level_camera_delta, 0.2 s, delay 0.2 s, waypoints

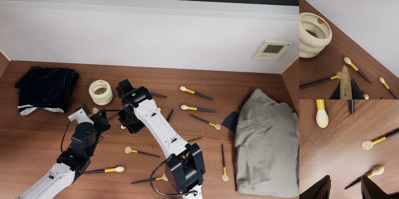R -70 756 272, -23 97 -8, 68 10 -72, 33. L -175 710 324, 14 33 94, 74 -66 12, 6. Camera 903, 2 88 47, 100 -2 0

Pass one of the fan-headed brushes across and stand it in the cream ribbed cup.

R517501485515456498501 L480454552490515522494
